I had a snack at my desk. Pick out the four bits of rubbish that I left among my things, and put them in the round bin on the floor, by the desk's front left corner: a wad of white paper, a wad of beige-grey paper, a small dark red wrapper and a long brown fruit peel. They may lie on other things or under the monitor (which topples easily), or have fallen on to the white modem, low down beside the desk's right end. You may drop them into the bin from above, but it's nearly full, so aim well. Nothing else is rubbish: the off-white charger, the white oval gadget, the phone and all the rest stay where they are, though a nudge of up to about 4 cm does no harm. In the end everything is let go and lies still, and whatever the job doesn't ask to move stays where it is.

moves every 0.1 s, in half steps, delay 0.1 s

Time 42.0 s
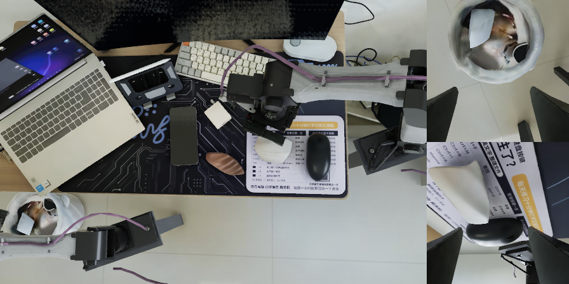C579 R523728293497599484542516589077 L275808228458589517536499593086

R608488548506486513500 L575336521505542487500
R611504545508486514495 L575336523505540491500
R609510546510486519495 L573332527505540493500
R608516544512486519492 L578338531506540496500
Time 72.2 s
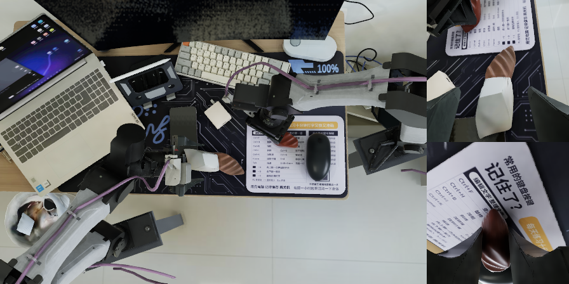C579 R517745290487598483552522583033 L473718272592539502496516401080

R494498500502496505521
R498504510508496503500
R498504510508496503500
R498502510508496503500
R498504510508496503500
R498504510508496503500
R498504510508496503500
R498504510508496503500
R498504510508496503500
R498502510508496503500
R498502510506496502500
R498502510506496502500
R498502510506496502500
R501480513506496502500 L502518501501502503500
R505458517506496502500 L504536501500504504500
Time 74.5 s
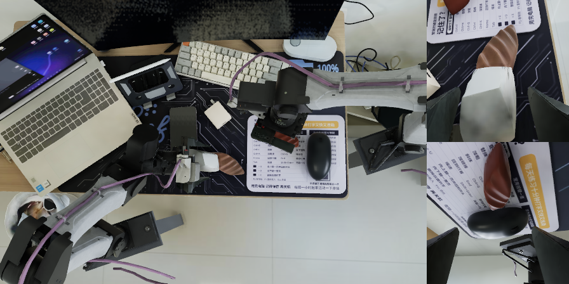C579 R527727287497599486537514592086 L474736274591541500493516402080

R562458418512420509500 L495532509
R575464419512420507500 L495526509
R578468420512420507500 L495514507
R578468420511422506500 L493506506
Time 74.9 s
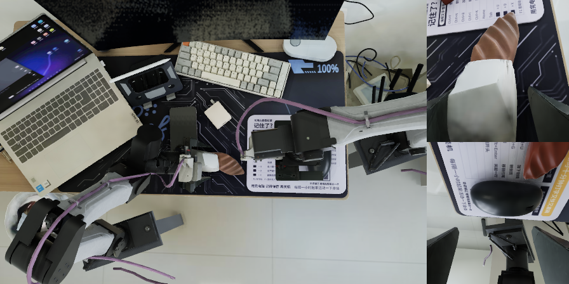C579 R537722273501600493496507600086 L475741274591541499492515401080

R574472427509426505500 L493500506
R569478434507430505500 L495500509
R561482446504442506500 L495500509
R553482454502450505500 L495500509
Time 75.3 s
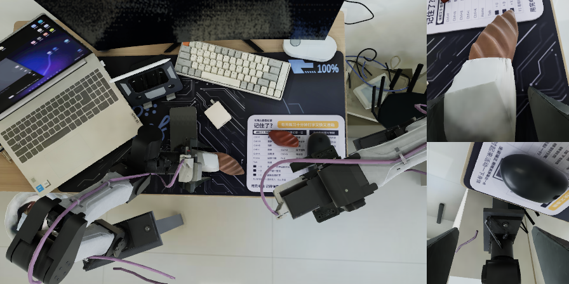C579 R550720260503600501456500590086 L474742274591541499492515401080

R540482468500462504500 L495498509
R532484476499472504500 L495498509
R520486486496482505500 L495498509
R511486493494490504500 L495498507
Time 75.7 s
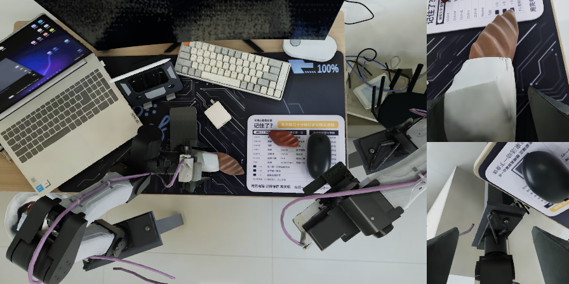C579 R556719255502600505440497580086 L474742274591541499492515401080

R508486496494494504500 L495498507
R508486496492496504500 L498500506
R508486496493496502500 L498500506
R508486496493496502500 L498500506
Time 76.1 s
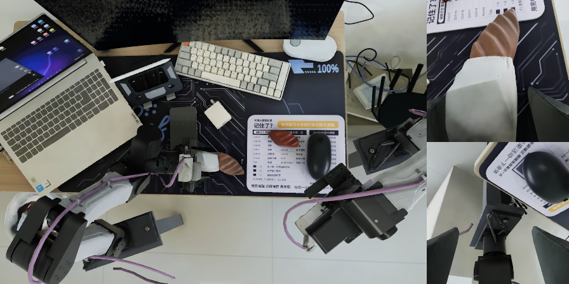C579 R556719255501600506438496579086 L474742274591541500493515401080

R508486496493496502500 L498500506
R506488496492496504500 L496500505
R507488494492496504500 L498498506
R507488494492496504500 L499498504
R507486494493496502500 L499498504
R508486495493496502500
R507488494492496504500
R507488494492496504500
R507488494490496503500
R507486494490496503500
R507486494491496501500
R507486494491496501500
R507488494490496503500
R507488494490496503500
R507488494491496501500
R507486494491496501500
R505486493490496503500
R505486491490496503500
R505486491490496503500
R505486491490496503500 L500498500500500500495
R505486493490496503500 L502498501500500500495
R505488491490498503500 L501498503502500501492
R505490493493498502500 L501498503502500501492
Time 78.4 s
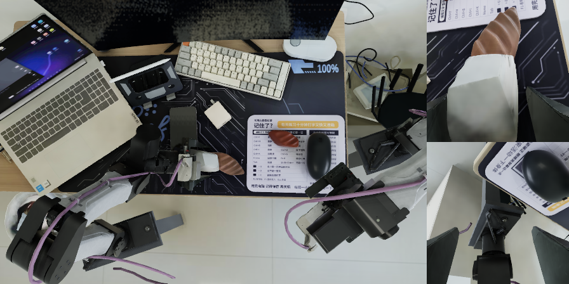C579 R556718255501600506438496578086 L474742274591541500493515401075

R507492494494498500500 L501498503502500501492
R507492494494498500500 L502496505503500499492
R505492493494498500500 L502496505503500499492
R505492491494498500500 L502496505503500499492
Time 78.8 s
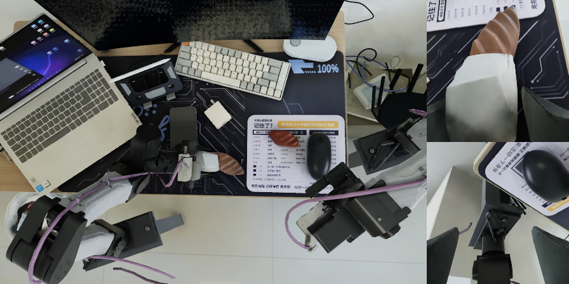C579 R556718255500600506438496578086 L474742274591542500493515401063

R505492491494498500500 L502496505503500499492
R505492493494498500500 L502496505503500499492
R505492493494498500500 L503496503502500501492
R505492491494498500500 L501496503502500501492
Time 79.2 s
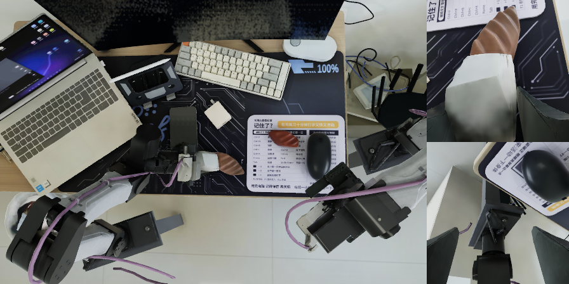C579 R556718255500600506438496578086 L474742274591542500493515401052

R505492491494498500500 L502496505503500499492
R505492491494498500500 L503496503501500498492
R505492493494498500500 L501498503500500500492
R505492493494498500500 L501498503500500500495
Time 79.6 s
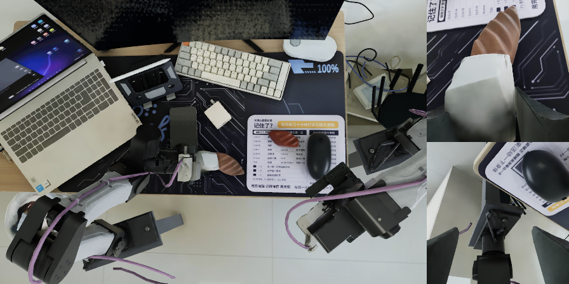C579 R556718255500600506438496578086 L474742274591542500492516402047

R505492493494498500500 L501498503500500500506
R505492493494498500500 L501498503
R504492495494498500500 L501498503
R504492495494498500500 L501498503
R505492493493498502500 L501498503
R505492493493498502500
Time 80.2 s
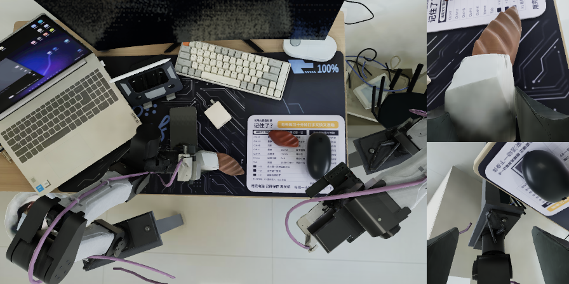C579 R556718255500600506438496578086 L474742275591541500493516402047

R504492495
R504494495
R504494495
R504494495
R504494495
R505494493
R504494495
R504496495
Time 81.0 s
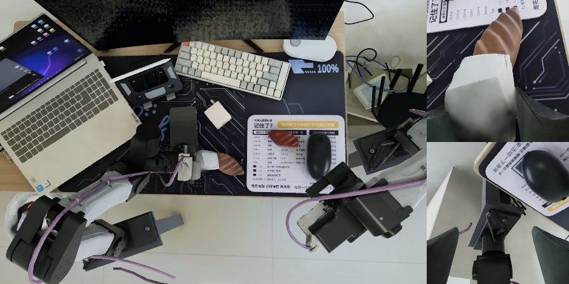C579 R556718255500600505437496578086 L474742275591541500493516402047

R504496495
R504496495
R504496495
R504496495
R504496495
R504496495
R503496497
hold
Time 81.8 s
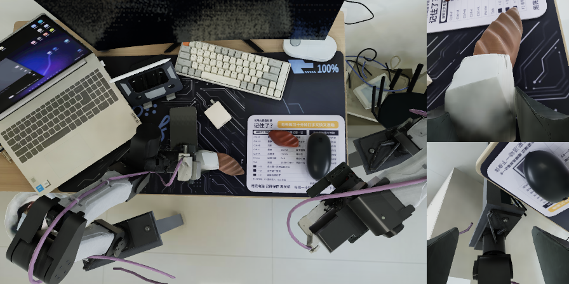C579 R557717255500600504437497578086 L474742275591541500493516402047

hold
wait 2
L498484499
L494468500
L490436503
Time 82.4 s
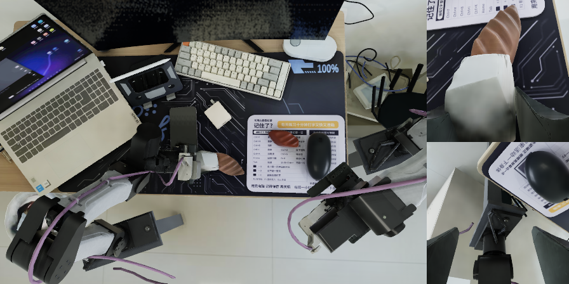C579 R557717254500600503437497578086 L473742274590543498492513401047

L490410509510500495500
L476404514508492495500
L460414517503486497500
L425436517489468502500
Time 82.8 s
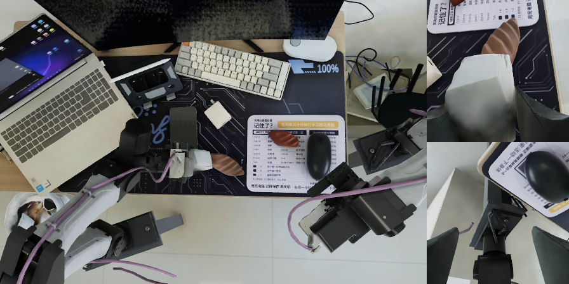C579 R557717254500600503437497578086 L469731274590544500496509401047

L401452519482454504500
L388466516477444504500
L386476514475438506500
L388484510475436506500
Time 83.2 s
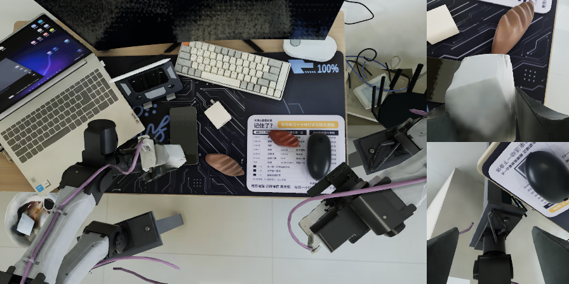C579 R557717254500600503437498578086 L451725276586549517523494403047

L386488509476432506500
L383490506478430507500
L382492503479430509500
L381494499481430510500
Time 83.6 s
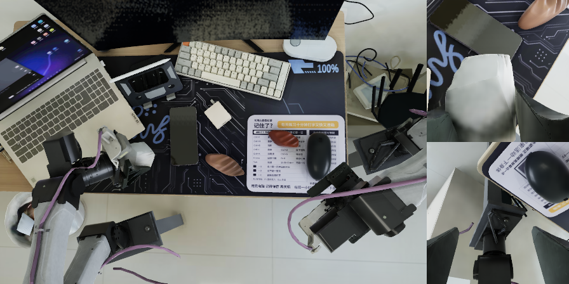C579 R557717254500600503437498578086 L432723276574555540558479421047

L378494496481430512500
L376494489481428512500
L374494484481428512500
L371496474481428512500
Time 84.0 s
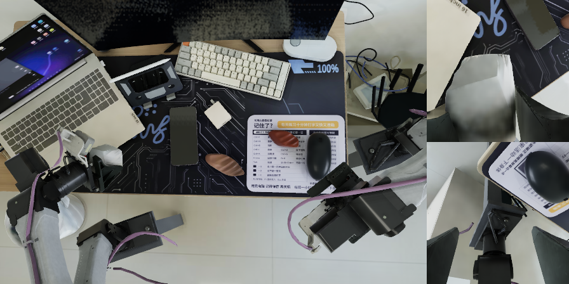C579 R557717254500600503437498578086 L412722274551563558585473454047

L371498469479428511500
L368500460478428509500
L367502451476428506500
L365508440476426502500
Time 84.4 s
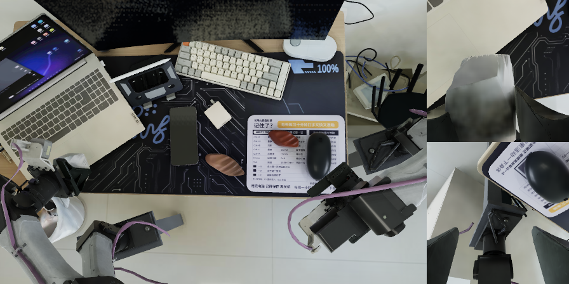C579 R557717254500600503437498578086 L390721269522570568597475495047

L363512433475426499500
L357520426475426497500
L352526420475426497500
L352538416477428494500
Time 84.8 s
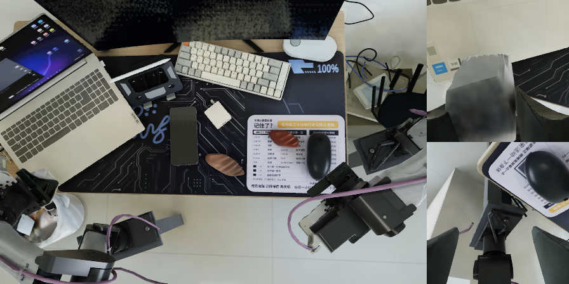C579 R557717254500600503437498578086 L367723259497578563589474537047

L355550413478430490500
L361568415481432487500
L366578419482436485500
L376594427484440486500
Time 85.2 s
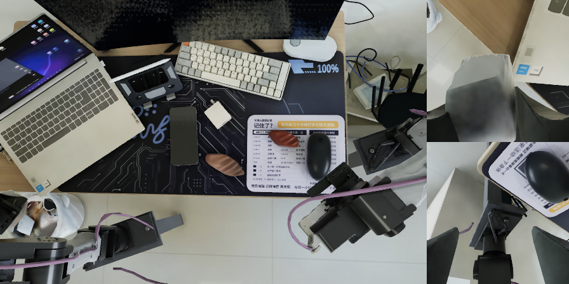C579 R557717254500600503437498578086 L341733246479583552568475568047

L382604433486442486500
L394618442488444487500
L400626448488446487500
L408634455490450488500
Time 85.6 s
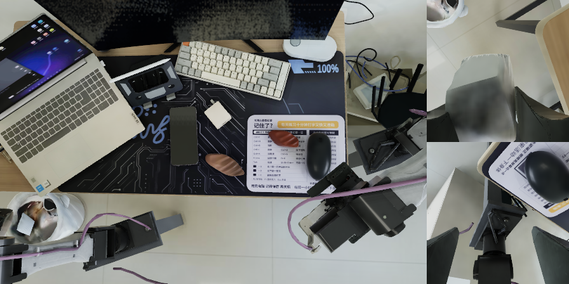C579 R557717254500600503437498578086 L320751237471587540546476585047

L414640462490452488500
L420646468491454490500
L423650472491454495500
L429652474492456497500
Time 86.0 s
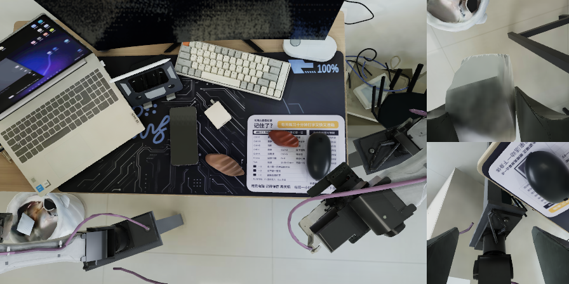C579 R557717254500600503437498578086 L305776233467589531526477594047

L434654478494456500500
L434656478495456502500
L435656478496456505500
L438658477497458508500
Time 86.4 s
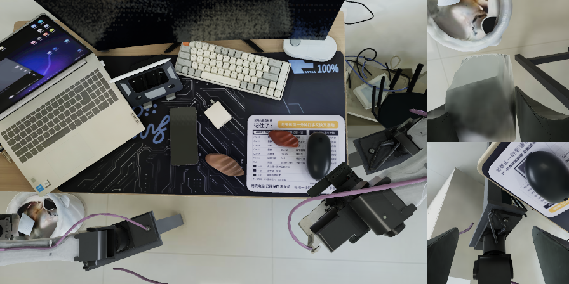C579 R557717254500600503437498578086 L292802231459588524509478597047

L441658476498458510500
L447658476500460513500
L453658476500460513500
L468638478501466509500
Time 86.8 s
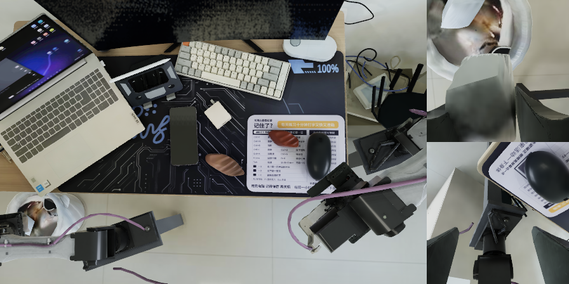C579 R557717254500600503437498578086 L281830229449584518495476597047

L476616478500472506500
L482582480498478506500
L485560482498482506500
L493542485497486503500
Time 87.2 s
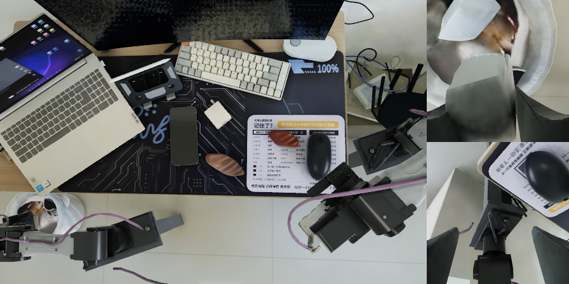C579 R557717254500600503437498578086 L277849228444581514486474595047

L500536487496490500500
L505524487496490499500
L505516487496492499500
L505510487494492498500
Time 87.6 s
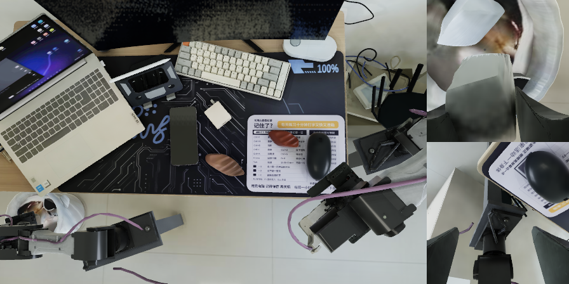C579 R557717254500600503437498578086 L276853228442581513485473595047

L504508489494492498500
L506510489494492498500
L506510489494492498500
L506510489496492499500
L508510490496492499500
L508510490496494499500
L508512490494494498500
L508510490494494498500
L508510490496494499500
L508512490496492499500
L508510490494494498500
L508510490494494498500
L508510490494494498500
L508510490496494499500
L508510490496494499500
L508510490494494498500
L508510490494492498500
L508510490496492499500
L508510490496494499500
L510512491494494498500
L508510490494494498500
L508510490496494499500
L512510485496494499500
L516508478496494499500
L520508475494494498500
